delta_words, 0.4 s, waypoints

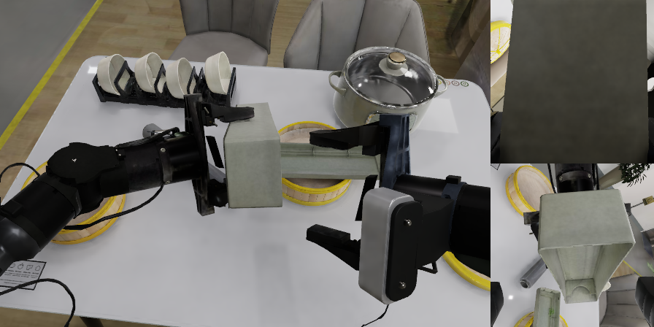R 80 315 197, -73 47 49, -4 -75 66, 89. L 0 387 308, 89 23 39, -7 -78 62, 78. Camera 734, 0 81 59, 100 0 0

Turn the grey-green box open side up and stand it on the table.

R left 5 up 13 near 7 tipaway 1 ccw 1 tipleft 1 L right 2 up 2 near 1 cw 1 close 41
